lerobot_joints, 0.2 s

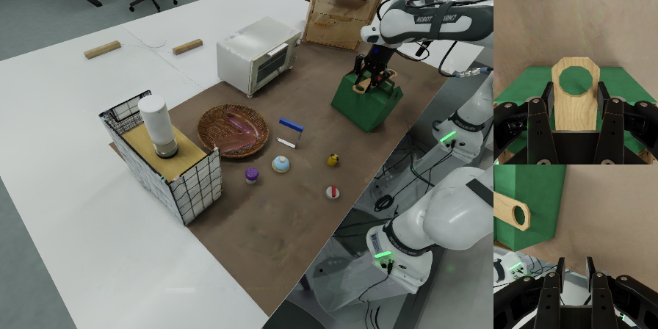R joints 13 -39 -13 -148 24 109 -7, 338 -259 222, -2 50 -86, 5 -86 -50, 26. L joints -4 -9 -33 -121 -5 113 -111, 413 74 181, 0 1 -100, 98 -20 0, 48. Camera 241 956 716, 35 -45 -82, -73 -68 6
{"right_j1.pos": 13.3, "right_j2.pos": -38.7, "right_j3.pos": -13.4, "right_j4.pos": -147.9, "right_j5.pos": 23.7, "right_j6.pos": 108.6, "right_j7.pos": -6.5, "right_grip.pos": 30, "left_j1.pos": -4.3, "left_j2.pos": -9.0, "left_j3.pos": -32.8, "left_j4.pos": -120.9, "left_j5.pos": -5.4, "left_j6.pos": 113.4, "left_j7.pos": -111.0, "left_grip.pos": 54}

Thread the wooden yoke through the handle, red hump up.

{"right_j1.pos": 13.3, "right_j2.pos": -38.7, "right_j3.pos": -13.4, "right_j4.pos": -147.9, "right_j5.pos": 23.7, "right_j6.pos": 108.6, "right_j7.pos": -6.5, "right_grip.pos": 30, "left_j1.pos": -4.5, "left_j2.pos": -9.0, "left_j3.pos": -32.5, "left_j4.pos": -121.6, "left_j5.pos": -5.3, "left_j6.pos": 114.2, "left_j7.pos": -110.9, "left_grip.pos": 9}
